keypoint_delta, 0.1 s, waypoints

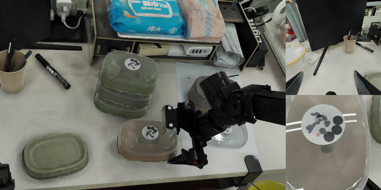R 228 734 456, -51 86 -1, -3 0 100, 84. L -195 629 319, -29 13 95, 96 4 29, 88. Camera 772, 17 76 62, 98 -21 0

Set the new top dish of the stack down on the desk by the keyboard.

R499523501501501512502500490 L500500500
